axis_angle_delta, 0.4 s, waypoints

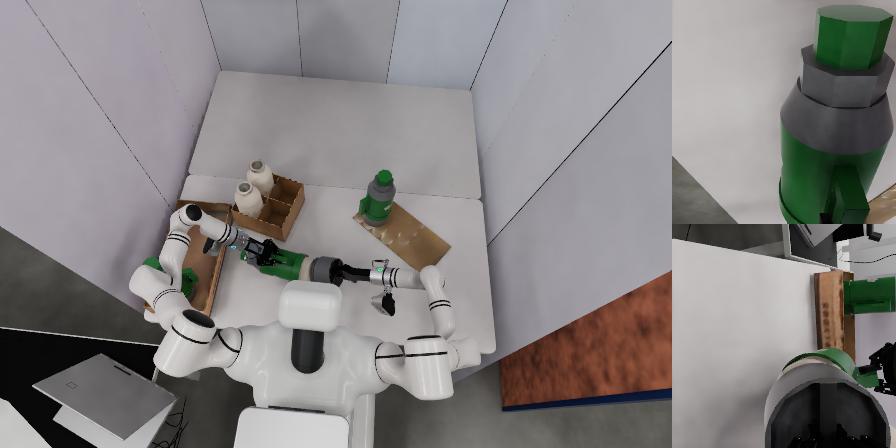R 315 -35 145, 17 86 -48, 10 47 88, 13. L 338 152 159, -3 -70 -71, 97 -19 15, 16. Camera -128 -49 1354, 46 2 -89, 9 -100 2

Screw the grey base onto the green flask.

right position: 0.2 1.6 2.8; rotation: 0.98 -0.20 -0.02 8.5; gripper: 0.0
left position: 0.4 0.8 3.6; rotation: -0.99 0.14 0.02 6.0; gripper: 0.0
